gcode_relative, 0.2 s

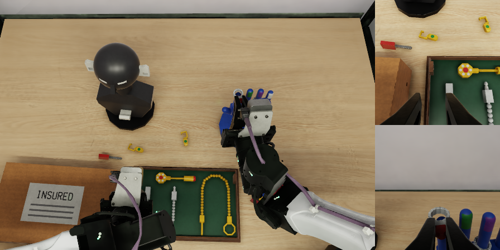R 345 -124 214, 99 9 -6, 9 -99 -5, 11. L 179 112 111, 71 -2 -71, -4 -100 -1, 25. Camera 6 -1 871, 40 -1 -92, -1 -100 1

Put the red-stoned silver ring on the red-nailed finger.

T1 G91 G1 X0.7 Y-0.3 Z-8.6 A0.2 B1.4 C-0.2 S0.0
